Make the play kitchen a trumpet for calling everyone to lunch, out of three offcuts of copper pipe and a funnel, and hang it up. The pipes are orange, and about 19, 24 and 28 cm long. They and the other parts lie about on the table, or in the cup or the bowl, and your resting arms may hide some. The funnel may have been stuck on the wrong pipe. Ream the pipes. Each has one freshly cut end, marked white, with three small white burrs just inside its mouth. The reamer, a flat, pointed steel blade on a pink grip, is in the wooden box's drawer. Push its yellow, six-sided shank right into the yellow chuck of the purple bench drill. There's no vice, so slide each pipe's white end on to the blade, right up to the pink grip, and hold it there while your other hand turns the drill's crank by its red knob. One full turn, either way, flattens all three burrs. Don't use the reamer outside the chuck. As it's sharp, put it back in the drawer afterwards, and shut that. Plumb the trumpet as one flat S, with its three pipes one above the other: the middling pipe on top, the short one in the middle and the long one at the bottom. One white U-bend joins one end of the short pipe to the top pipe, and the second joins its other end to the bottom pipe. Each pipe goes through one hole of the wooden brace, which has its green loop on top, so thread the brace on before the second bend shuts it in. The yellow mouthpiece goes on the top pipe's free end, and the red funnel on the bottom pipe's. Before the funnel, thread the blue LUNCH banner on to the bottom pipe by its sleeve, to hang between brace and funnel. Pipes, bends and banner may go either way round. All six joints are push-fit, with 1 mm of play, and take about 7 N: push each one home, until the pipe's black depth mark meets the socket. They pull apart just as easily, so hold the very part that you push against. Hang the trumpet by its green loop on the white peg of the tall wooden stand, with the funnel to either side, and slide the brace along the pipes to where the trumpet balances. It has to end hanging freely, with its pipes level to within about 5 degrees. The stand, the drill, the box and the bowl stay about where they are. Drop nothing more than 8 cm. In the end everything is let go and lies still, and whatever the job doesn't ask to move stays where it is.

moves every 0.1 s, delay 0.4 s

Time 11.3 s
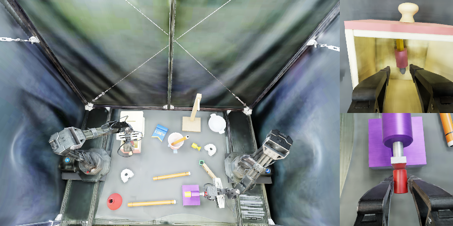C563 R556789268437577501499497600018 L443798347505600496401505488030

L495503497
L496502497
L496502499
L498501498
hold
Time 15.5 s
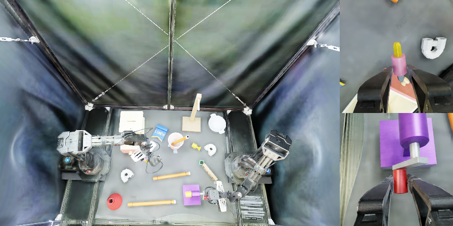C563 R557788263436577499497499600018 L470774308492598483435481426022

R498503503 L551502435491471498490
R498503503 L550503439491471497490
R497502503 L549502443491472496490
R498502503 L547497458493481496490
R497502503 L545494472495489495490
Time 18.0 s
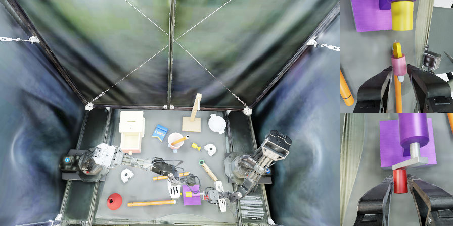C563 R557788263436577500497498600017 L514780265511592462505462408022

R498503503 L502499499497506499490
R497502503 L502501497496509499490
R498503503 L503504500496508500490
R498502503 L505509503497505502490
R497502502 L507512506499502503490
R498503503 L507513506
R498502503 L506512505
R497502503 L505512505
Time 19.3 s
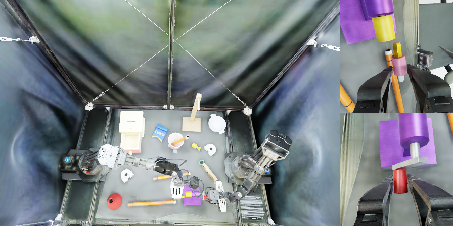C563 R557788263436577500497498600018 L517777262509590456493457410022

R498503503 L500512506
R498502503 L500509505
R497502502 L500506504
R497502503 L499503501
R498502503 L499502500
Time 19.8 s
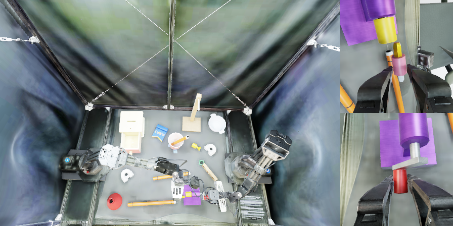C563 R557788263436577500497498600017 L518779263508590457494457410022

R497502502
R497502502
R498502503
R498502503
R497502502
R498503503
R498502503
R497502502
R498502503
R498502503
R498502503
R497502502
R498503503 L497503498500499499490
R498502503 L495506497
R498502503 L495504497
R497502503 L495499495499499497490
R498503503 L499493495499500496490
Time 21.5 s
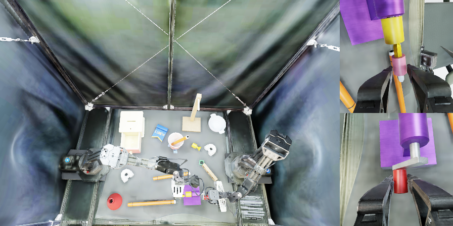C563 R557788263436577500497498600017 L517781264507590457495457410022

R498503503 L502489495499500496490
R497502502 L503488495500501497490
R497502503 L502488495
R498502503 L503488495
R497502502 L503487495500500497490
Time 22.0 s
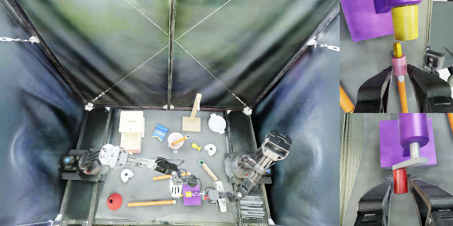C563 R557788263436577500497498600017 L516786264508590457497457410022

R498502503 L503488496500500497490
R498503503 L504488496500500497490
R497502502 L503488495500500497490
R497502503 L503488496499500497490
R497502502 L502491496
R498502503 L501495498
R498502503 L501497499
R498502503 L501498500
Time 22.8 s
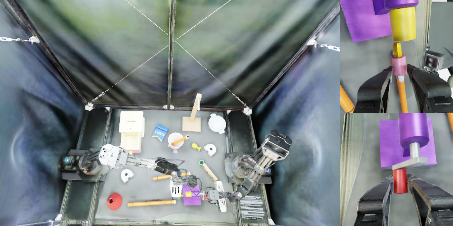C563 R557788263436577500497498600017 L516784264509590457496457410022

R498503503
R497502502
R497502502
R498502503 L500498501
R498502503 L500496501499500499490
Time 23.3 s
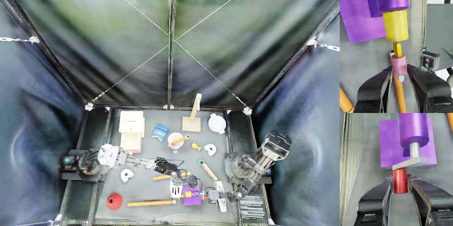C563 R557788263436577500497498600017 L516783263510589456496457410022

R497502502 L501494502498500499490
R498503503 L501495504498500499490
R498502503 L501496506498499500490
R498502503 L501496508498499499490
R498502503 L501496508498499499490
R498502503 L500497509498499500490
R498503503 L501501508
R498503503 L503503508
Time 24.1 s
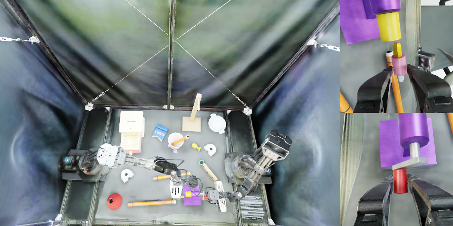C563 R557788263436577500497498600017 L517779262511588453495454412022

R498502503 L503504506
R497502503 L504505506
R498502503 L503507505
R498502503 L502509506
R498503503 L501511506
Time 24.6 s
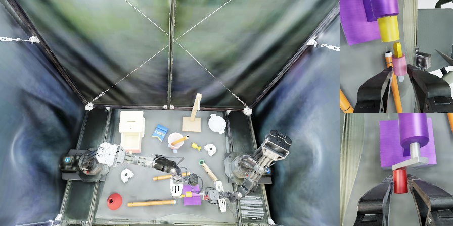C563 R557788263436577500497498600017 L518777263513587452494452412022

R498503503 L501512506
R497502503 L501511506
R498503503 L501510505
R497502503 L501506504
R498502503 L500504501
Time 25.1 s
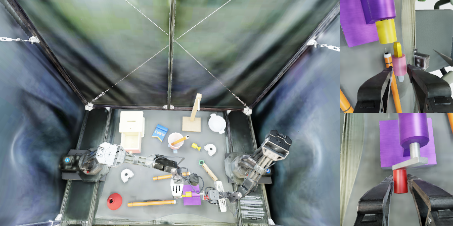C563 R557788263436577500497498600017 L518776264513587452494452412022

R498502503 L499502500
R498502503
R497502502
R498503503 L501501500
R498502503 L503502500
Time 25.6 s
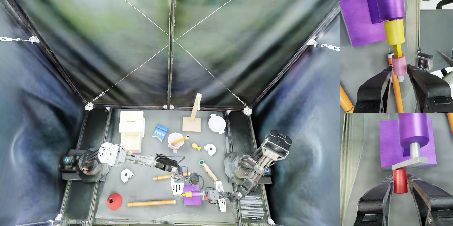C563 R557788263436577500497498600017 L519778265512587452496452412022

R498503503 L506501500
R497502503 L508500501
R498502503 L509500501
R498502503 L509500500
R498502503 L509500499
R497502502 L508501499
R498502503 L509500498
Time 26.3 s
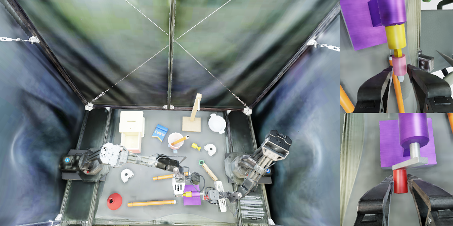C563 R557788263436577500497498600017 L521779265512587452495452412022

R498503503 L510499499
R497502503 L509500498
R498502503 L504500498
R498503503 L500500500500500500490
R498503503
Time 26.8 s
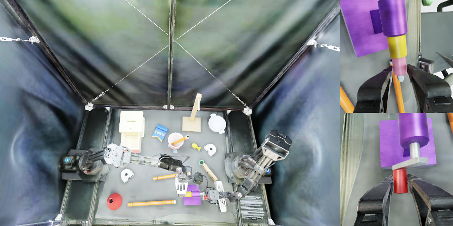C563 R557788263436577500497498600017 L524779265511587452495452412022

R498503503
R498503503
R498502503 L501501500500500500515
R498503503 L500501500500500500515
R497502503 L500500500500500500512
R498502503
R498502503
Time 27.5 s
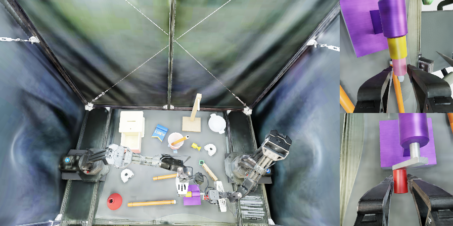C563 R557788263436577500497498600017 L524779265510587452495452412023

R498502503
R498502503
R497502502 L498487507
R498503503 L496475514
R498502503 L492480535511494495500
R498502503 L489486553522488489500
R498502503 L488506558530485486500
R497502503 L488526557533484487500
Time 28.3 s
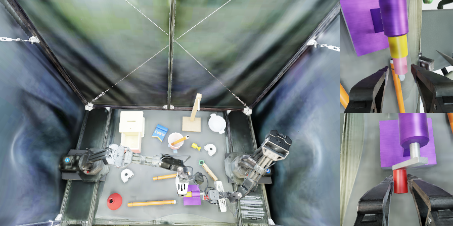C563 R557788263436577500497498600017 L523778269509588454496454411035

R497502503 L491538541529487490500
R497502503 L494537524525491492500
R497502503 L496530509515496495500
R497502503 L498523501508500497500
R498503503 L498516498503501499500
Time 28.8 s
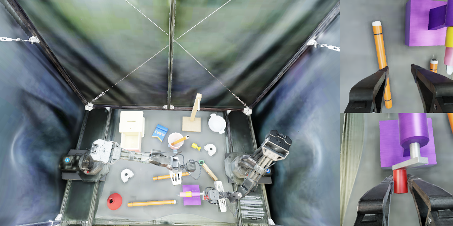C563 R557788263436577500497498600017 L519787293528596498515494401035

R498502503 L497511498
R497502503 L497507497
R498503503 L497506496
R497502503 L497506497
R497502503 L497506497
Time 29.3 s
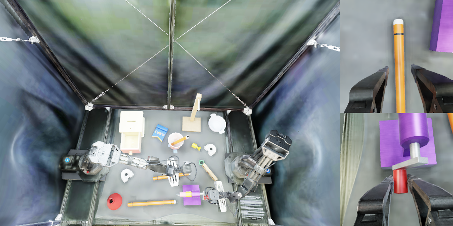C563 R557788263436577500497498600017 L519793295533594508517502401035

R497502503 L498504497
R498502503 L499503496
R498502503 L500501498
R498503503
R497502503
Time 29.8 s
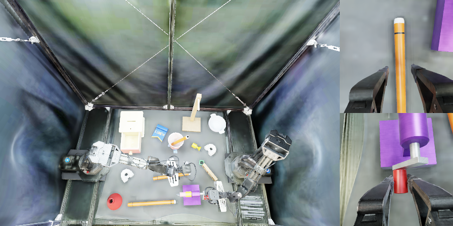C563 R557788263436577500497498600017 L519794295532594508517503401035

R498502503
R498503503 L500512500500501501506
R498502503 L501523501500501501506
R498503503 L500527499
R497502503 L500524501
R498502503 L500514500
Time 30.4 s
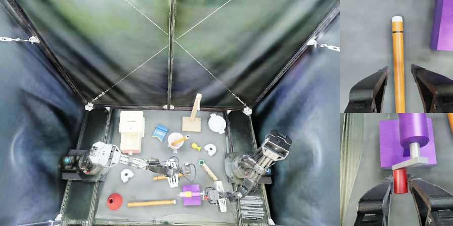C563 R557788263436577500497498600017 L519795295532594508516503401037

R498503503 L499506501
R498502503 L499501501
R497502503
R497502503
R498502503
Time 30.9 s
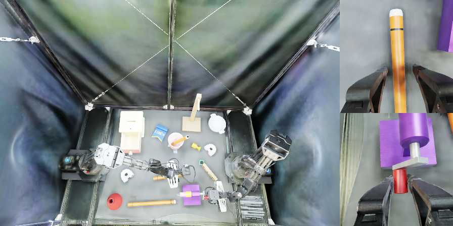C563 R557788263436577500497498600017 L519804294531595508515503401040

R498502503
R497502503
R498503503
R498502503
R498502503
R497502503
R497502503
R498502503
R497502503
R497502503
R498502503
R498502503 L500500501500500500460
R498502503 L501499500500500500460
R498503503 L501499501500500500474
R498502503 L501499501500500500481
R498503503 L501499500500500499481
R498502503 L502499500500500499481
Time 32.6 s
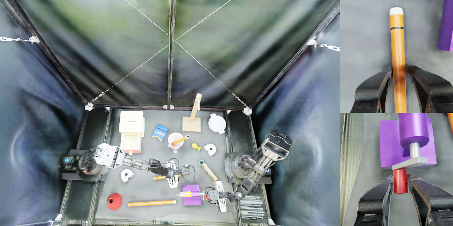C563 R557788263436577500497498600017 L518804294531595508515503401020

R498502503
R497502503
R498503503
R498503503
R498502503 L500488501
R497502503 L500475501
R498502503 L486461491500501500490
R497502502 L476450482500502498490
R498503503 L460452468500504498490
R498502503 L451457457500505499490
R498502503 L449459454501506499490
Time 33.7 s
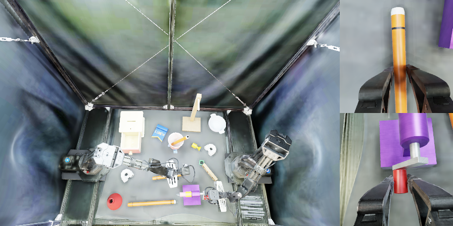C563 R557788263436577500497498600017 L517800295530595509516504401020

R498502503 L449460454501506500490
R498503503 L454466455501506500490
R498503503 L458474455502505500490
R498502503 L474495465502505500490
R498503503 L487512474502504500490
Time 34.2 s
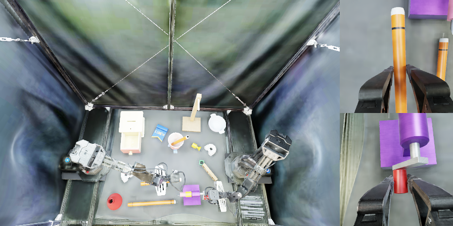C563 R557788263436577500497498600017 L498780279532594507511504401020

R498502503 L501520488
R497502503 L506523495
R498503503 L504518498
R497502503 L502511499
R498502503 L500507500
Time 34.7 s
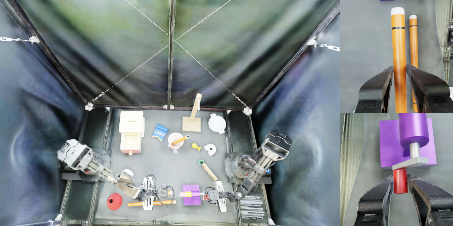C563 R557788263436577500497498600017 L488776266534594506505505400020

R498503503 L500506501
R498502503 L499505500
R498502503 L500503500
R498502503
R498503503
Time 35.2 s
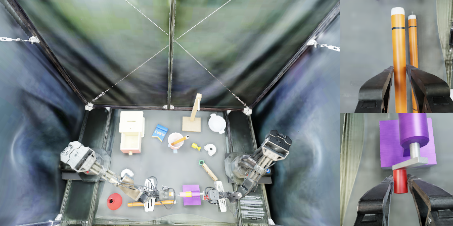C563 R557788263436577500497498600017 L489780265534594507504506400020

R498503503
R498502503
R497502503 L502500498500500501490
R498502503 L505500497500500502490
R498502502 L508498496
R498502503 L510498498
R497502502 L509497499
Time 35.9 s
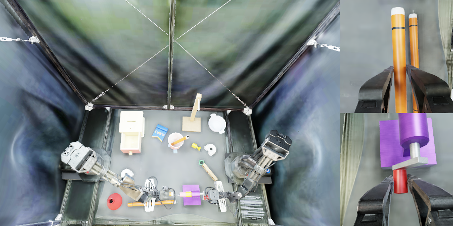C563 R557788263436577500497498600017 L489781265532594508505506400020

R498503503 L509496501
R498502503 L508496500
R497502503 L507497500
R498502503 L505496500
R497502503 L503497500
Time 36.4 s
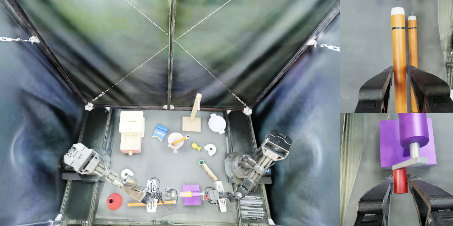C563 R557788263436577500497498600017 L492782264531595508505507400020

R498502503 L502497499
R497502503 L502497500
R498503503 L502497500
R497502503 L502497500
R498502503 L502498500
